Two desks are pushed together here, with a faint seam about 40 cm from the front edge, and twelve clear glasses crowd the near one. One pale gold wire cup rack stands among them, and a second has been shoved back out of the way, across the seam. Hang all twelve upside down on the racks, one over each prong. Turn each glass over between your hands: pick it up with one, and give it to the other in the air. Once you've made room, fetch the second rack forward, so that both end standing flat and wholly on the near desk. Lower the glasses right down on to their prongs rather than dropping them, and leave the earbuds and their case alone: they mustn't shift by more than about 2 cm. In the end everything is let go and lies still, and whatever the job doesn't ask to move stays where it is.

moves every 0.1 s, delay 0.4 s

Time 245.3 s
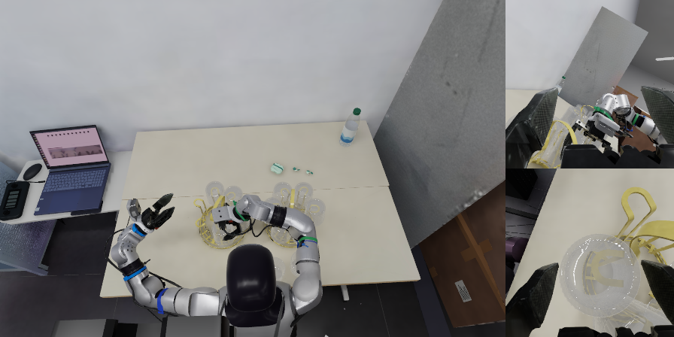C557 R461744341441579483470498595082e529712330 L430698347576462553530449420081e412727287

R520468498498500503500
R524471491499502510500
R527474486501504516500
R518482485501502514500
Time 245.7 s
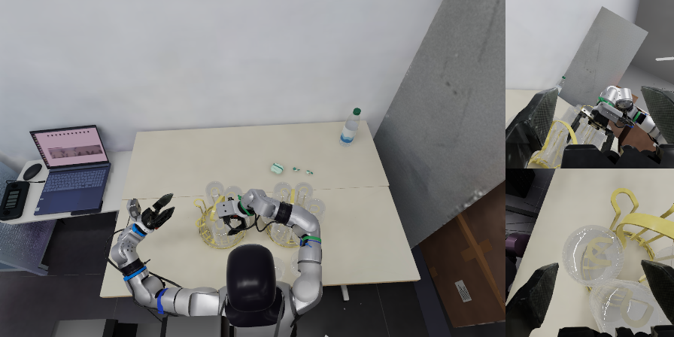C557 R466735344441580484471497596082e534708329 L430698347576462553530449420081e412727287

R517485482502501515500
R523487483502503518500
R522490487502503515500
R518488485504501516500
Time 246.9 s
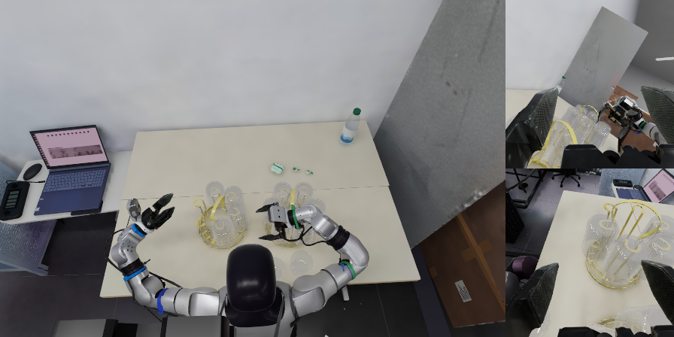C557 R497726336411546500493487599082e569719304 L430698347576462553530449420081e412727287

R525497491502504507500
R527497491503505506500
R529496491503505504500
R533498489502507502500
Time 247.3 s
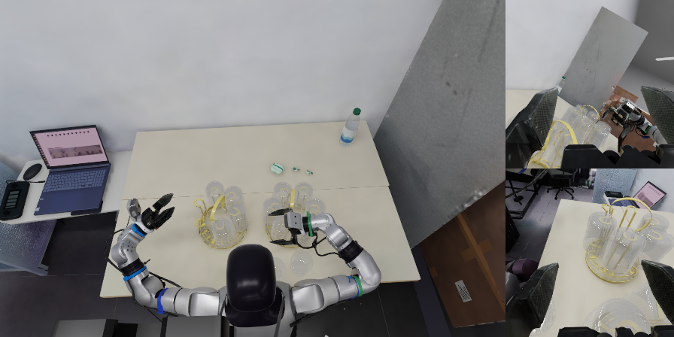C557 R506727333407537504498485599082e574720292 L430698347576462553530449420081e412727287

R536501487500509500500
R528500490500507500500
R528502488499507497500
R530507484496508496500
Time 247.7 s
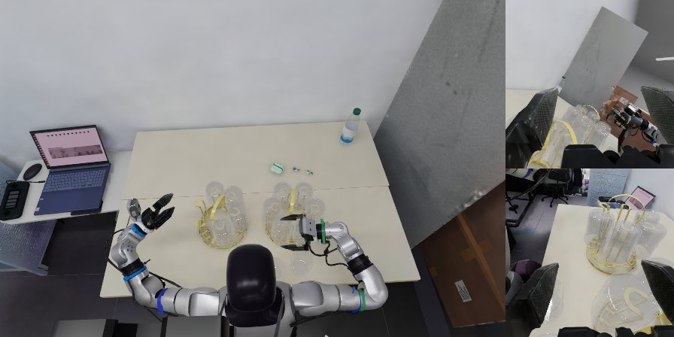C557 R516728330406533511506486599082e575722281 L430698347576462553530449420081e412727287

R535512479494511496500
R523507486496507497500
R520512486495507496500
R521520483493507494500
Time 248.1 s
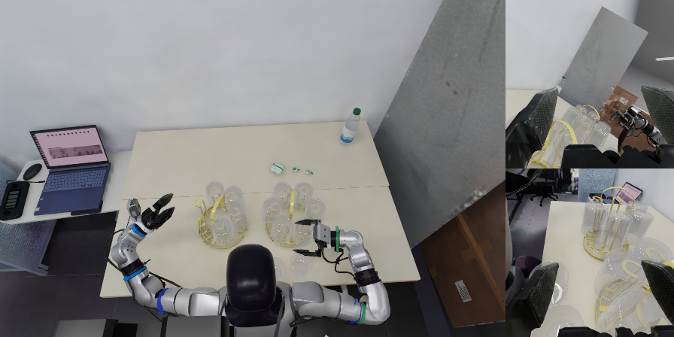C557 R527730326408535520516488598082e575724271 L430698347576462553530449420081e412727287

R526527478491510494500
R519520483494507495500e493490479
R516522483493506495500e493487481
R516526481493506494500
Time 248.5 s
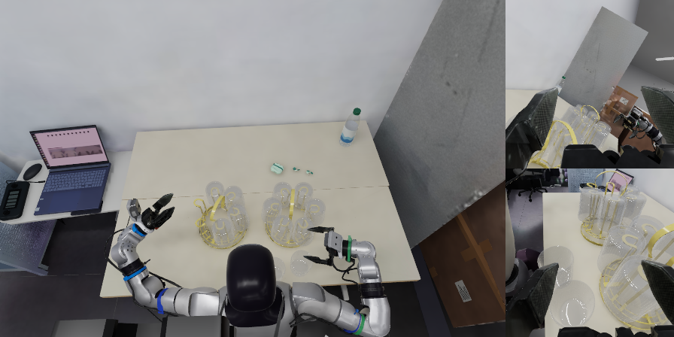C557 R536734321412540527526492596082e573725262 L430698347576462553530449420081e412727287

R517529480492508494500
R512521485493506496500
R507520487494504497500
R505521487494503498500e497489493
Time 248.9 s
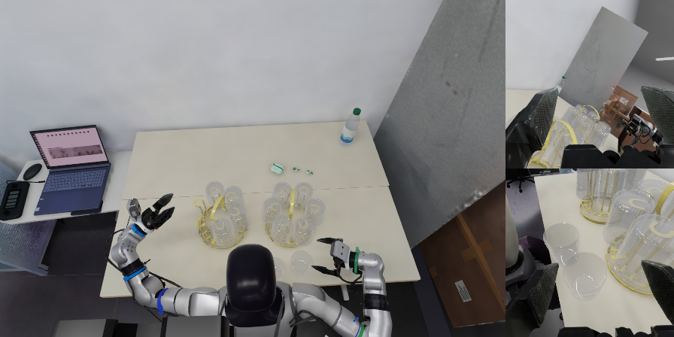C557 R543742316418548531533496594082e570724255 L430698347576462553530449420081e412727287

R505523486494504498500e498487493
R504519488495503498500
R502511493497502500500
R499510495497501501500
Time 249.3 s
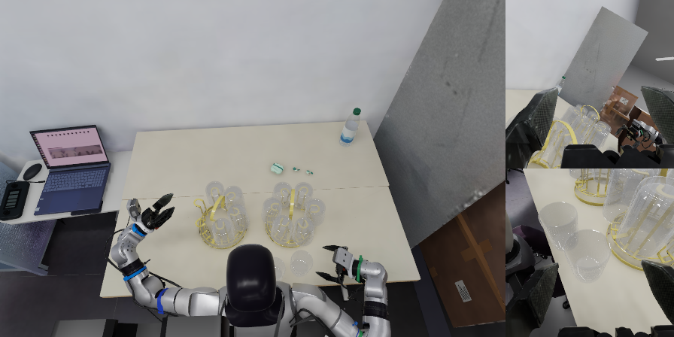C557 R546749312423554534539499592082e568723251 L430698347576462553530449420081e412727287

R496510497497501501500
R495510497e502493500
R494510497e502492500
R494509497
